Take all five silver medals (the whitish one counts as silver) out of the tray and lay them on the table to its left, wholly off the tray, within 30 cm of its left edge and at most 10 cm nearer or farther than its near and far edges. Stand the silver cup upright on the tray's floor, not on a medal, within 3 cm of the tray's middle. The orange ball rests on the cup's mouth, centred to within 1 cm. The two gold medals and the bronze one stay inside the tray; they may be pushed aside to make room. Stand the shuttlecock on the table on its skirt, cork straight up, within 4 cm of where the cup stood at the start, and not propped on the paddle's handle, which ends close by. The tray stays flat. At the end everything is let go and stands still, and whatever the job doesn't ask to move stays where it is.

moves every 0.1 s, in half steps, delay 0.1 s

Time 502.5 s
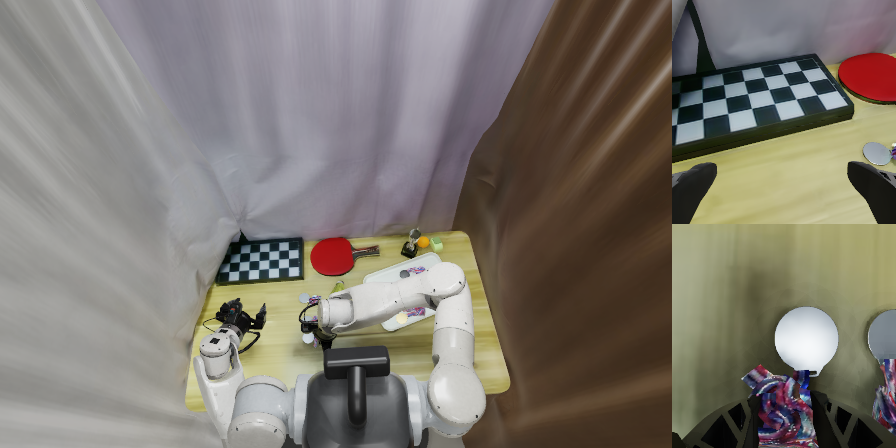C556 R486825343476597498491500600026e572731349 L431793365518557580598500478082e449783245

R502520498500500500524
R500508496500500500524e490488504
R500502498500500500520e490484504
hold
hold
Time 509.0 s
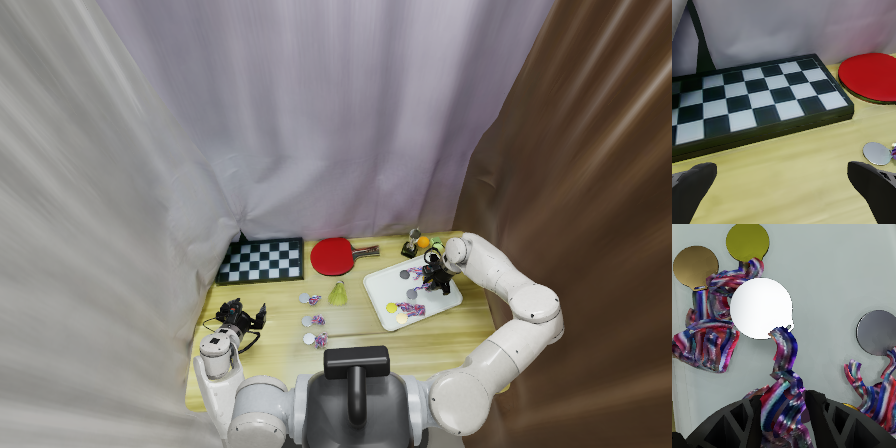C556 R575815383470595495484500599025e617714324 L431793365518557580598500478082e449783245

R399488435500510500490
R386490424498510502490
R386492426500510502490e509518490
R384494424500510502490e504528498
R382498422500510504490
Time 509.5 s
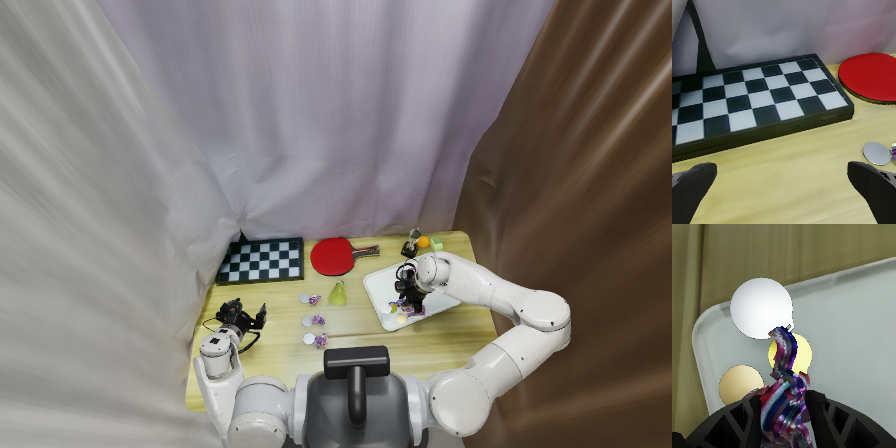C556 R551814368470595499495499600025e618715322 L431793365518557580598500478082e449783245

R384500420498510502490
R386500420498510502490
R390502423498508502490
R394504425498508502490
R413524438498508502490
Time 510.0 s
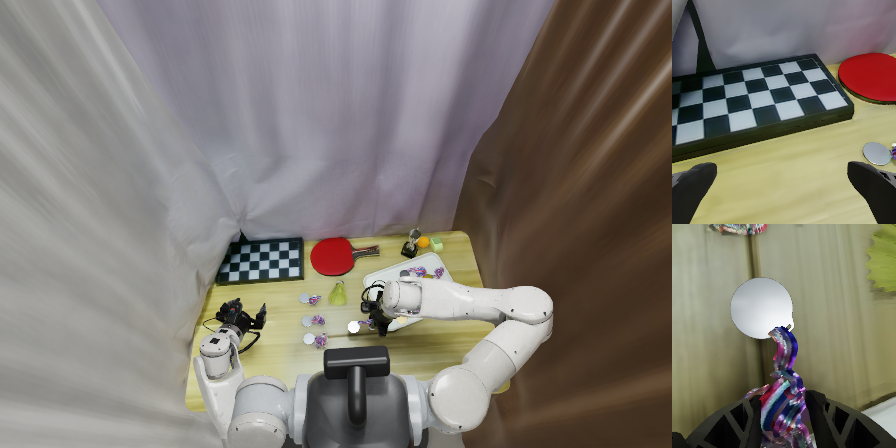C556 R524814350470595503506499600025e613723328 L431793365518557580598500478082e449783245

R431544449498506502490
R462556468
R481558483
R496550496e479506517
R500538496e481494517
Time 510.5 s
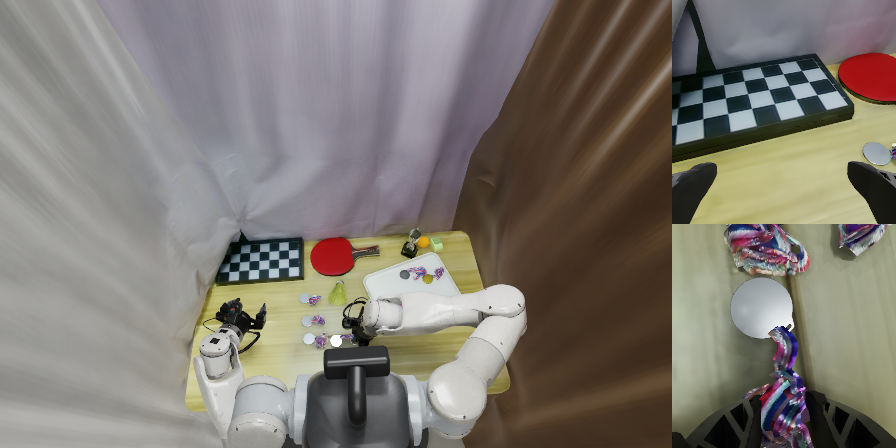C556 R514826343468595503509500600025e605733334 L431793365518557580598500478082e449783245

R504518502500498498524
R502508500500500498524
R500502500502500500520
hold
hold
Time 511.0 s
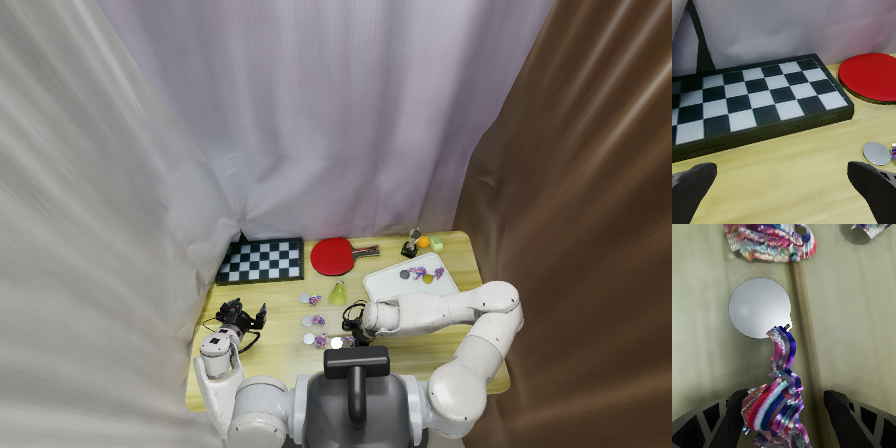C556 R515828344469595503509500600047e604731335 L431793365518557580598500478082e449783245

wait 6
R500474500
R500450500
R513422523
R532412538500496502500e531422482
R564440573502496502500e539420472
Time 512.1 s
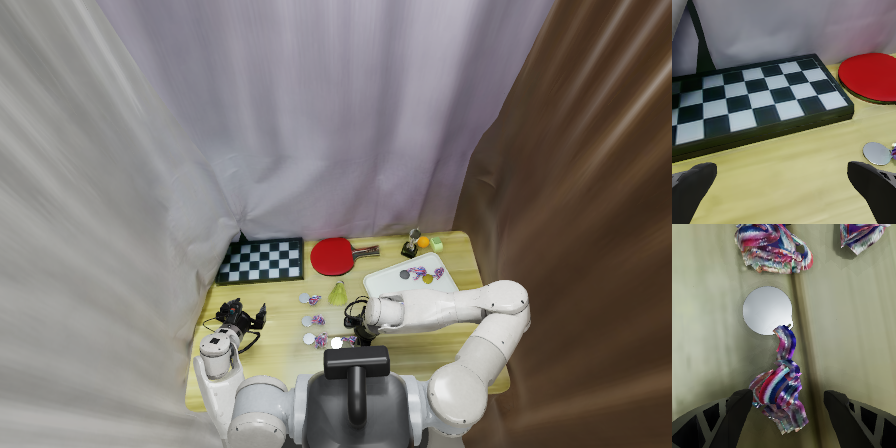C556 R518815346468595501507502600047e608725333 L431793365518557580598500478082e449783245

R587474590504494500500
R603494599502496498500
R601494597502496500505
R603494599502496500506
R601494597502496500500
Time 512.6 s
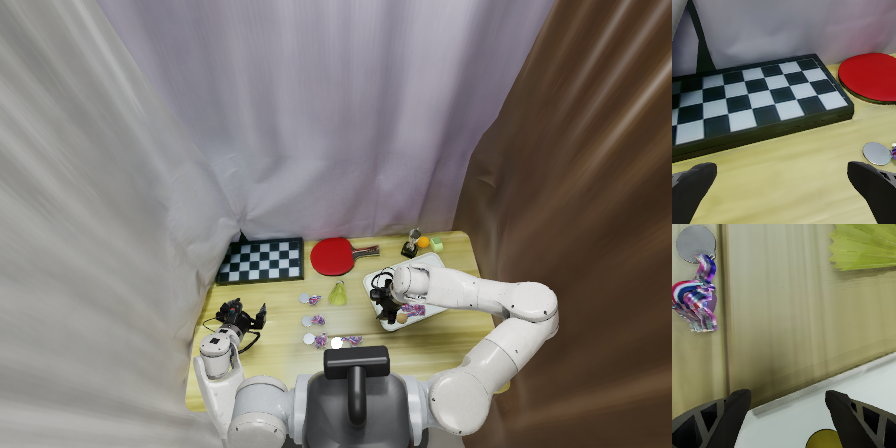C556 R541812367467594499500501600052e615714327 L431793365518557580598500478082e449783245

R601492597502496500500e508506492
R601494595502496500500e502514500
R597494595500498502500
R597494595500498500500
R593494590502496498505
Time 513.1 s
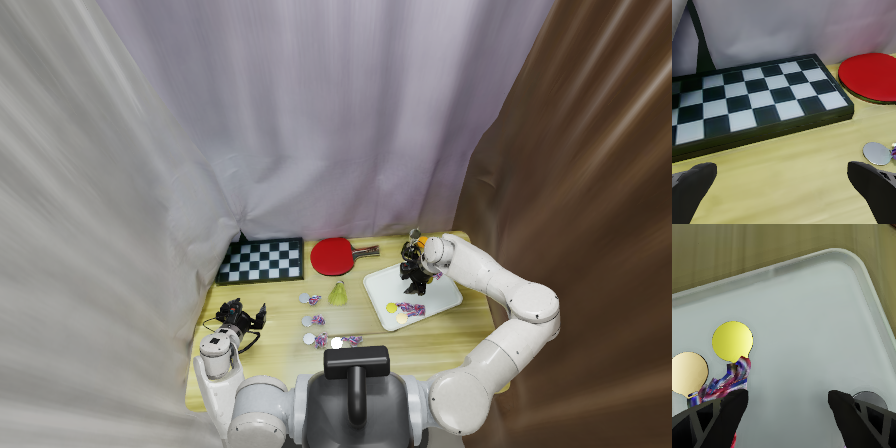C556 R565811390466594497494501600052e614715328 L431793365518557580598500478082e449783245

R586494582502496500505
R572496571e469528530
R561496561500500500500e467532530
R546498548
R538498540502498500500
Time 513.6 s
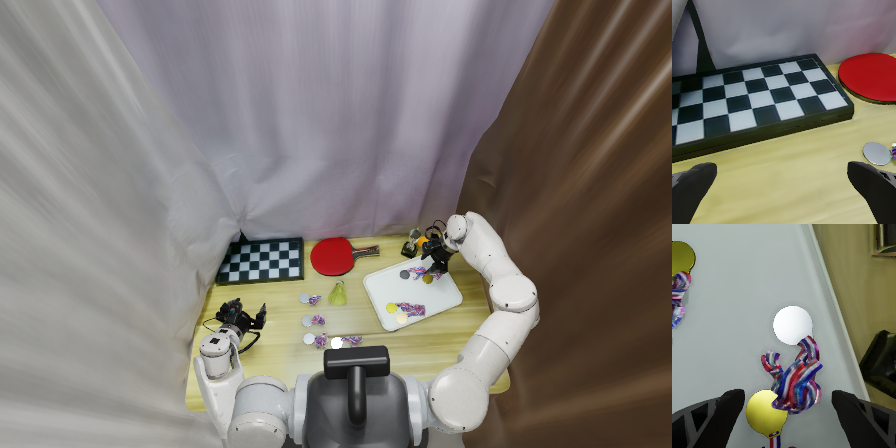C556 R583810407466594496490500600057e606720335 L431793365518557580598500478082e449783245

R521498523
R504498508
R496498502
R496498502
R498496502
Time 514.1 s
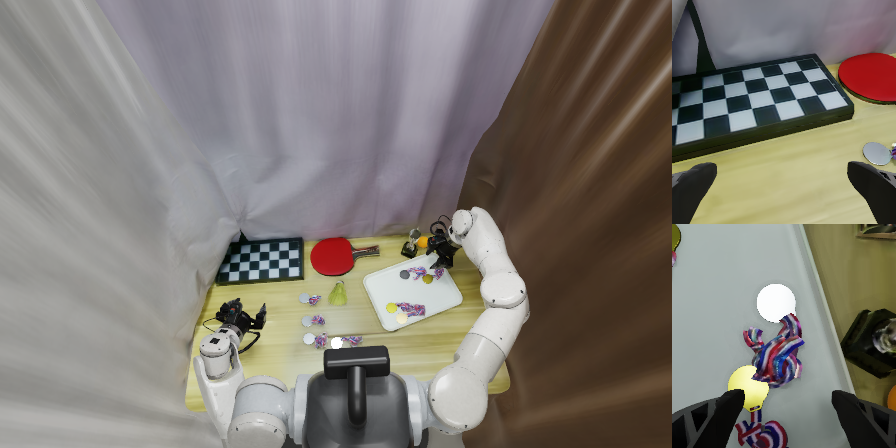C556 R585810409466594497490500599057e604721337 L431793365518557580598500478082e449783245

R496498500
hold
hold
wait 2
R492518500
R486536499
